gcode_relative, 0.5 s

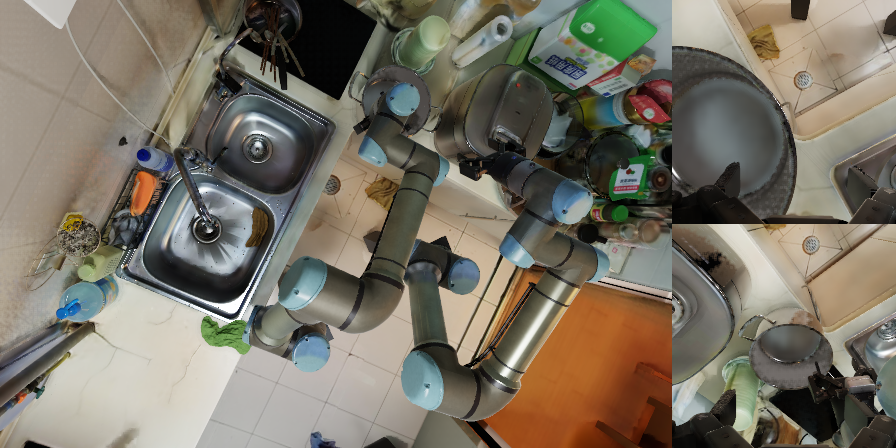R 373 -323 618, 47 -1 -88, -1 100 -1, 88. L 553 -197 347, 1 -5 -100, -17 98 -5, 87. Camera 478 213 1555, -14 -15 -98, -39 -90 19

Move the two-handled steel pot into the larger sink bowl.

T2 G91 G1 X0.6 Y0.3 Z-11.8 A0.0 B0.0 C0.0 S45.9
